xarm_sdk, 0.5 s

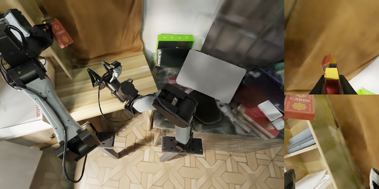R 262 196 280, 60 72 33, 79 -49 -36, 83. L 296 343 455, 99 -1 -13, 6 -83 55, 15. Camera -153 -23 848, 46 2 -89, 6 -100 1
right.set_servo_cartesian([262.1, 196.5, 280.4, -47.4, -60.5, -78.5])
right.set_gripper_position(718)
left.set_servo_cartesian([296.3, 342.7, 455.3, 103.1, -55.8, 78.4])
left.set_gripper_position(131)

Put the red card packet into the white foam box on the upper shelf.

right.set_servo_cartesian([262.5, 195.0, 278.8, -48.2, -60.5, -78.6])
right.set_gripper_position(724)
left.set_servo_cartesian([271.7, 372.7, 515.2, 95.2, -68.8, 97.2])
left.set_gripper_position(111)
